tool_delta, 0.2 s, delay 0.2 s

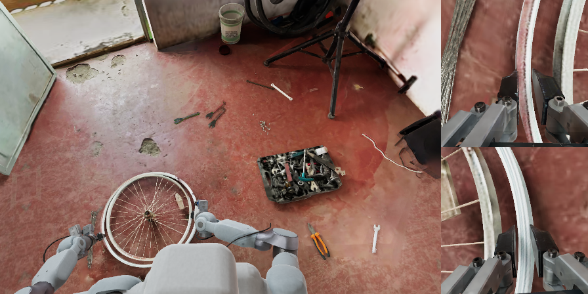R -140 1450 337, -23 90 37, 97 22 6, 16. L -638 1452 208, 1 95 30, 89 -15 43, 14. Camera 1488, 0 89 46, 100 0 0

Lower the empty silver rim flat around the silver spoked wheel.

R498500508500500500484 L498497507500500500486
